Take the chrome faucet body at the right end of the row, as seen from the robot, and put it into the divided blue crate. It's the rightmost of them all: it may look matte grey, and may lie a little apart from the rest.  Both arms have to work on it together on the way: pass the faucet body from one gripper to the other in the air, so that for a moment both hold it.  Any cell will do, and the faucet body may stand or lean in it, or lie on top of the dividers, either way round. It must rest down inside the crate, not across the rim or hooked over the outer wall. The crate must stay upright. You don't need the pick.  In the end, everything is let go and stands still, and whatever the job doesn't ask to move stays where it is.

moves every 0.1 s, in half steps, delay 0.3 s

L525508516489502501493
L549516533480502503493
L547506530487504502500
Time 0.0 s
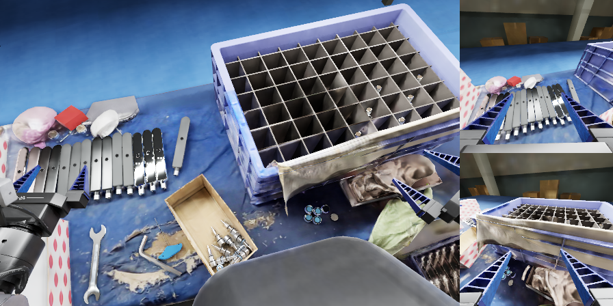C564 R594629305441524577579500561103e622584190 L408632306503526597600497498103e414639181

L548508529487506502490
L553518534480504503490
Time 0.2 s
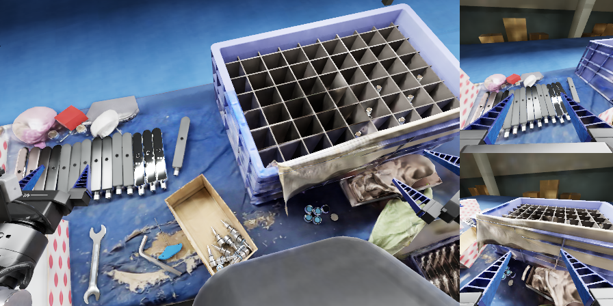C564 R594629305441524577579500561103e622584190 L412634309502533594600498499097e412639185

L563518541478506504494
L544510527485504502500
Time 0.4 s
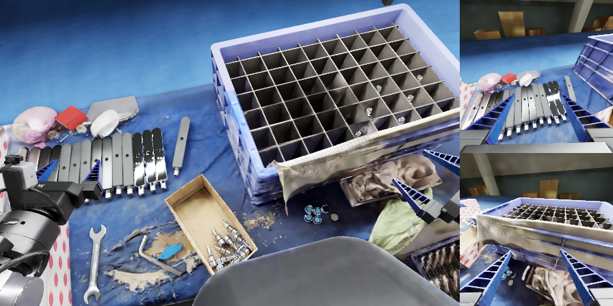C564 R594629305441524577579500561103e622584190 L416635311503538593600498498093e410639192

L542512527485504502490
L549522533479502502490
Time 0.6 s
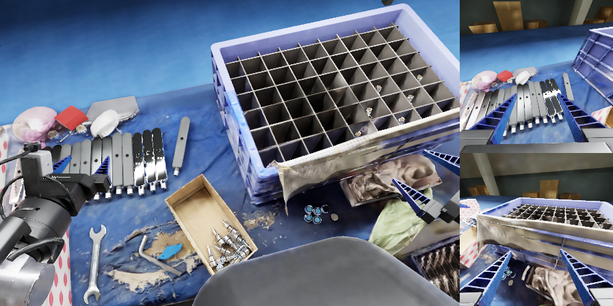C564 R594629305441524577579500561103e622584190 L422637315504545589600499496087e408637199

L559522540478504504495
L540514528487504502500
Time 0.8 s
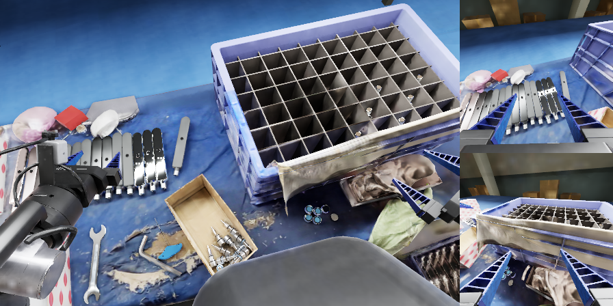C564 R594629305441524577579500561103e622584190 L426639318505550587600499495083e406636207

L540518526485504502490
L547530532479502502490
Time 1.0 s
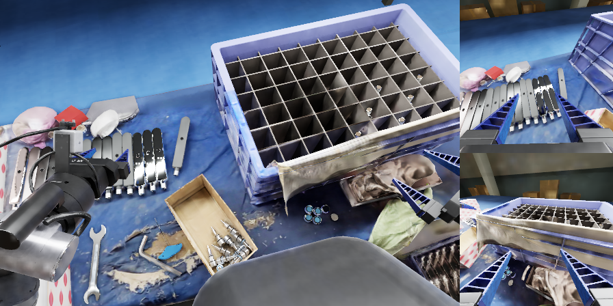C564 R594629305441524577579500561103e622584190 L432641322505557582600500494078e406634215

L558530538477504502494
L536520525485504502500
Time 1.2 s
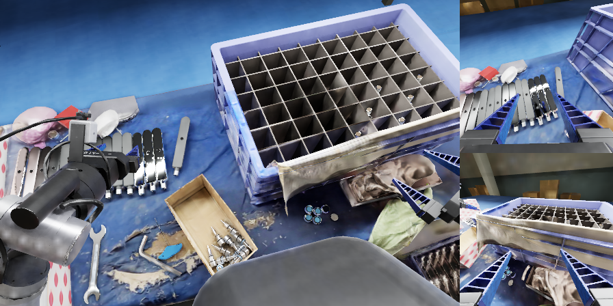C564 R594629305441524577579500561103e622584190 L435643324505561579600500494073e408633223

L534522525485504502490
L544536529479502502490
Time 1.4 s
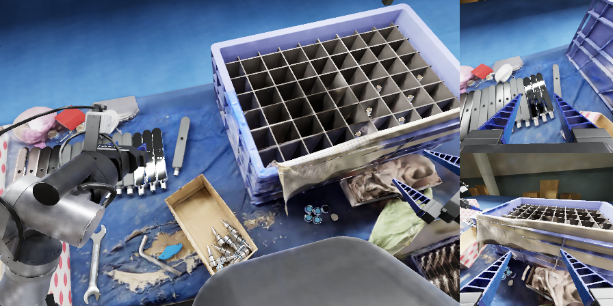C564 R594629305441524577579500561103e622584190 L441646328506568574600500492068e410631230

L554540535476504503494
L533526522485502502500e518472545
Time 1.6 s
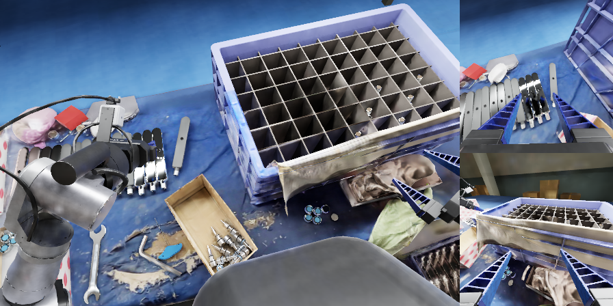C564 R594629305441524577579500561103e622584190 L444648330506571570600500491063e413630237

L529532521485502502500e516474538
L529540523482502503500
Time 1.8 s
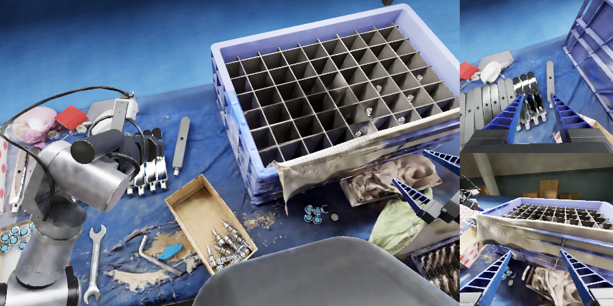C564 R594629305441524577579500561103e622584190 L450652334507577564599500490058e416628242

L536540521483504501500
L524532517485502502500
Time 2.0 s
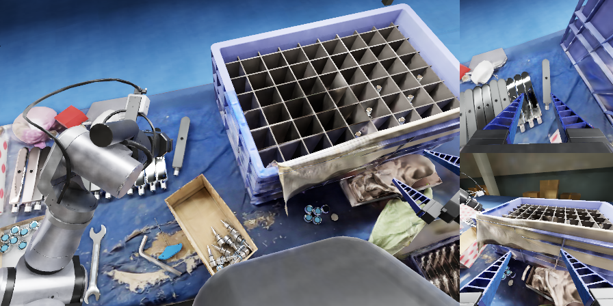C564 R594629305441524577579500561103e622584190 L452655336506580560599500490058e419626247

L516522511491500502500
L510518507
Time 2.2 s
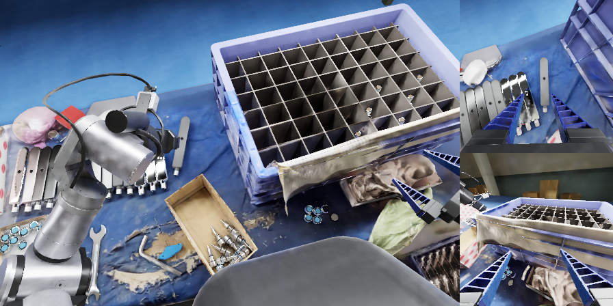C564 R594629305441524577579500561103e622584190 L456659338507583555599500488058e422624251

L508520507498500501500e500492506
L509520505e500490506
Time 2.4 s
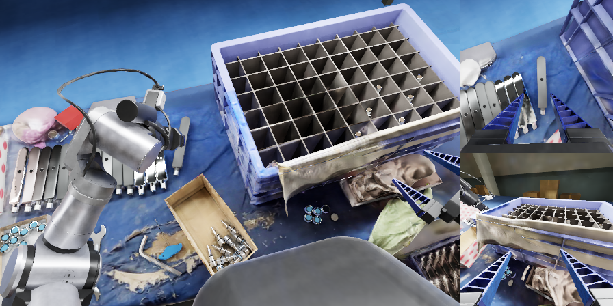C564 R594629305441524577579500561103e622584190 L458662339507585552599500488058e424624253

L505514506
L505514504
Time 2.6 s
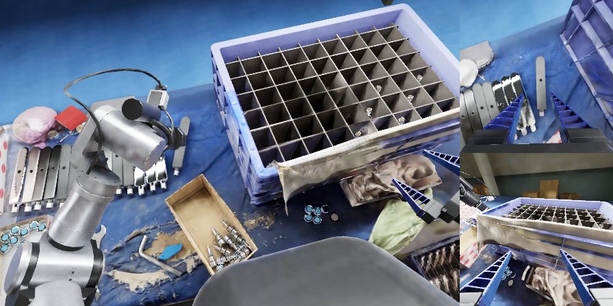C564 R594629305441524577579500561103e622584190 L460664340507586551599500488058e425623254

L507514504
L505514504498500499500
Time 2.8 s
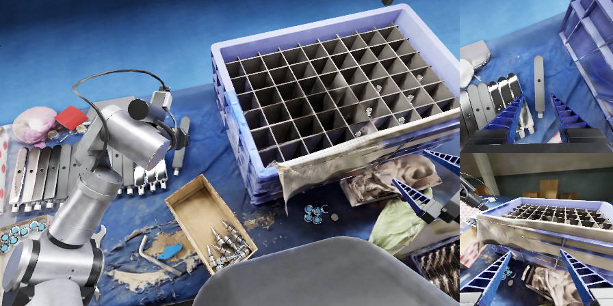C564 R594629305441524577579500561103e622584190 L460665340506586551599500488058e425623254

L505514504
L503508503
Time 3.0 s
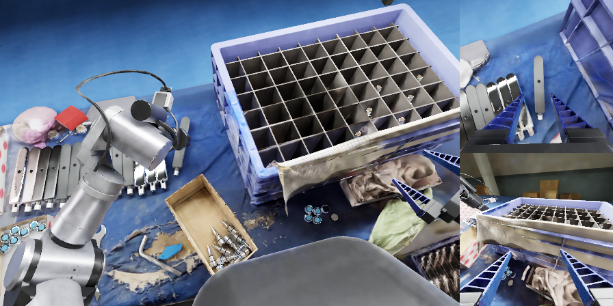C564 R594629305441524577579500561103e622584190 L461666341506586551599500488058e426623254

hold
hold
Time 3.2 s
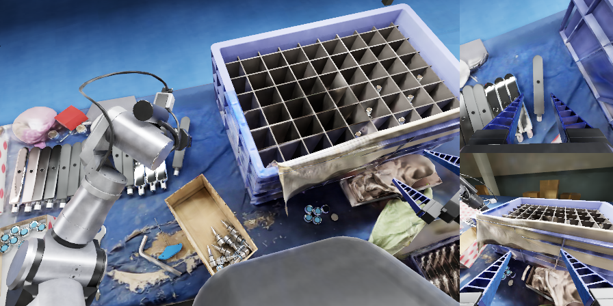C564 R594629305441524577579500561103e622584190 L461668341506586550599500488058e426624255

hold
hold
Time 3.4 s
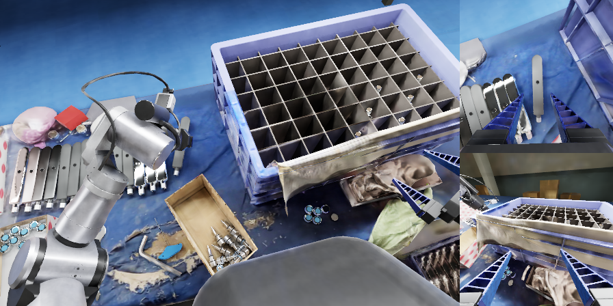C564 R594629305441524577579500561103e622584190 L461668341506586550599500488058e427624255

L504520507
L508540517
L506532508
L499528502
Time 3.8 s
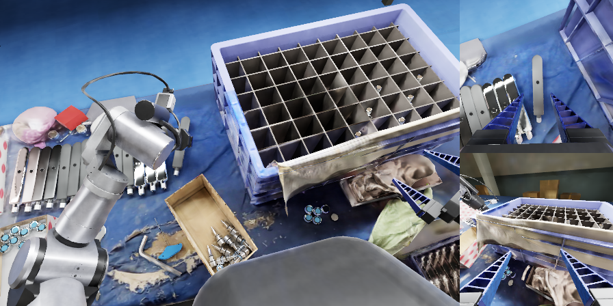C564 R594629305441524577579500561103e622584190 L462669342506586551599500488058e427624255

L499530504498498499500
L499536502
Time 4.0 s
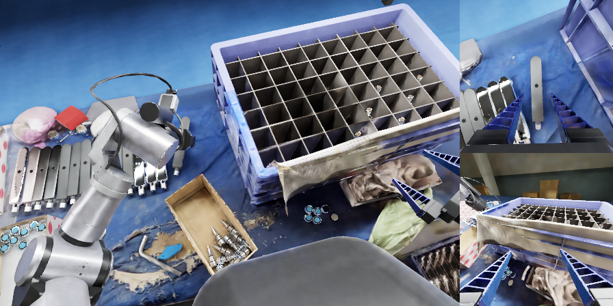C564 R594629305441524577579500561103e622584190 L462673343506586550599500488058e428625255

L499528502
L498522499
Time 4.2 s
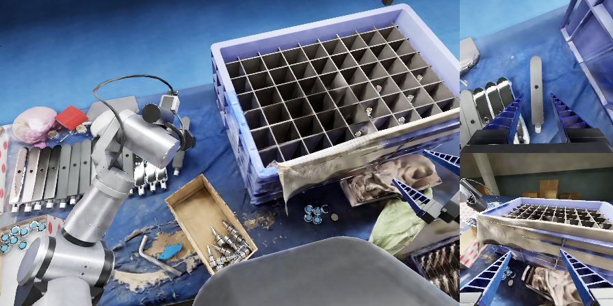C564 R594629305441524577579500561103e622584190 L462676344506586550599500488058e429626255

L498518499
L498516499
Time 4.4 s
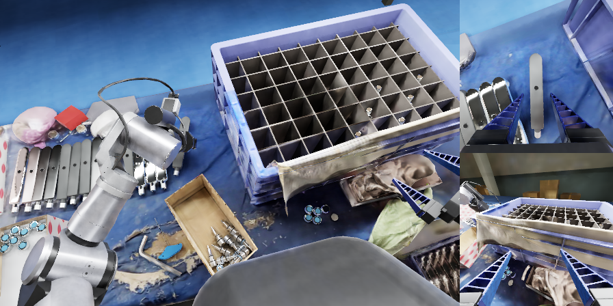C564 R594629305441524577579500561103e622584190 L462678344506586550599500488058e430627255

L500516500
L500516500
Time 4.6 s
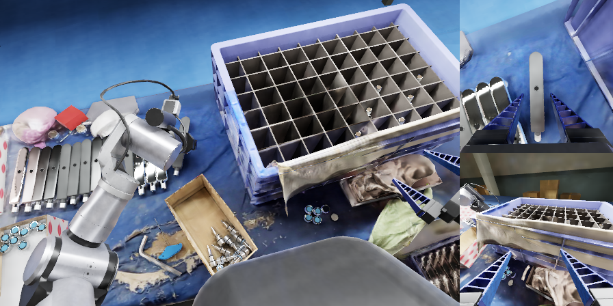C564 R594629305441524577579500561103e622584190 L462680345506586550599500488058e430627254

L500516500
L498512499
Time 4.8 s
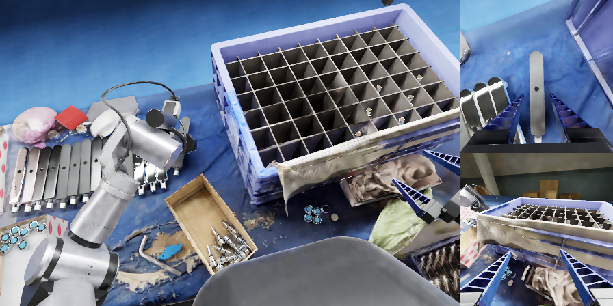C564 R594629305441524577579500561103e622584190 L462681345506586550599500488058e430628254

L498506499499500502460
L498502499500500500460
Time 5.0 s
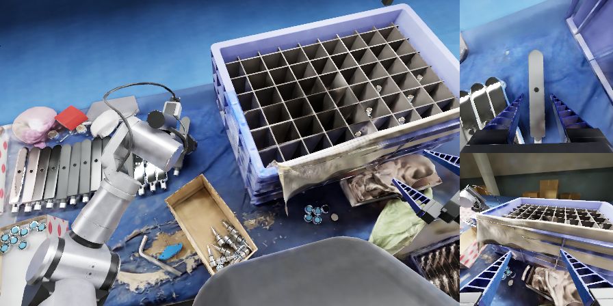C564 R594629305441524577579500561103e622584190 L462683345506586550599500488058e431628254

L501502498500500500460
L501502498500500500472
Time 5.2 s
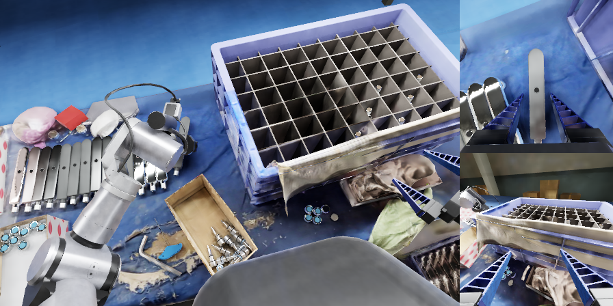C564 R594629305441524577579500561103e622584190 L462683345506587550599500488044e431628254

L501502498500500500472
L501502498498500499472
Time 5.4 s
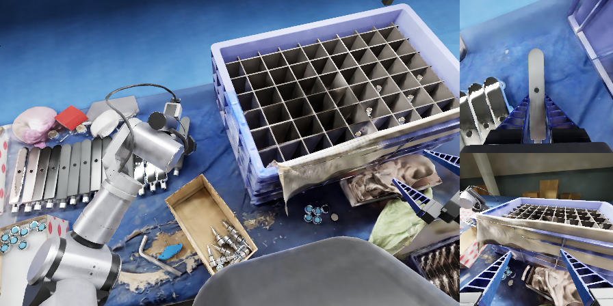C564 R594629305441524577579500561103e622584190 L462683345506586550599500488029e431628254

L499502498
L498500499
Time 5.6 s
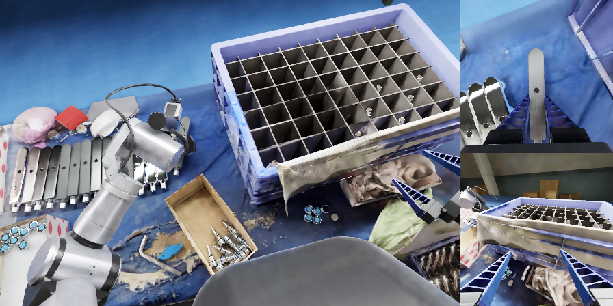C564 R594629305441524577579500561103e622584190 L462683345506586550599500488029e431628254

hold
hold
L501468498
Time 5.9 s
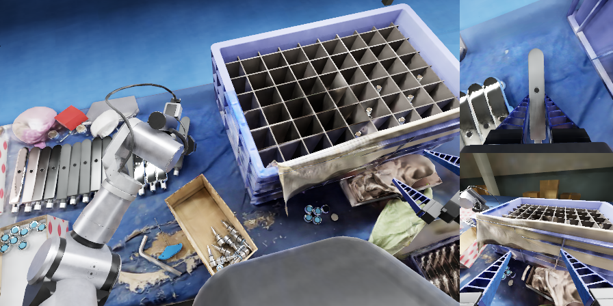C564 R594629305441524577579500561103e622584190 L462683345506587550599500488029e431628254

L502434499501498498490
L508412509507496483490
L510414507507494469490
